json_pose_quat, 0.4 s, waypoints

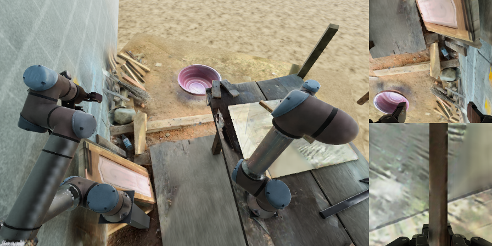R 489 -643 92, 0 -1 -100, -60 80 -1, 27. L 374 451 437, 47 1 -88, 0 100 1, 87. Camera -187 37 1079, 56 -2 -83, -2 -100 0
{"right": {"position": [0.489, -0.643, 0.092], "rotation": [0.000, -0.317, 0.948, -0.003], "gripper": 0.027}, "left": {"position": [0.374, 0.451, 0.437], "rotation": [0.245, 0.003, 0.970, 0.005], "gripper": 0.087}}

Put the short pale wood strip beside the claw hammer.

{"right": {"position": [0.398, -0.670, 0.092], "rotation": [-0.001, -0.097, 0.995, -0.003], "gripper": 0.000}}
